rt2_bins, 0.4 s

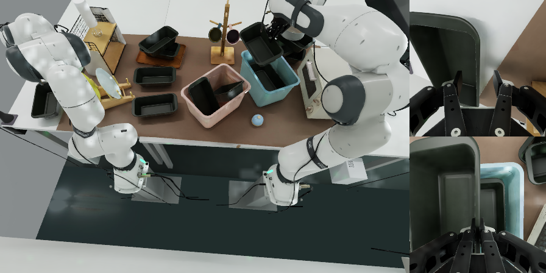R 552 -271 321, 13 6 -99, 38 -92 0, 8. L 380 885 89, -41 16 -90, 28 -91 -29, 49. Camera -272 -10 951, 41 3 -91, 8 -100 1

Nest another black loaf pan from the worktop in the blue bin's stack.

0 133 102 121 125 127 131 254 128 128 128 128 128 128 112
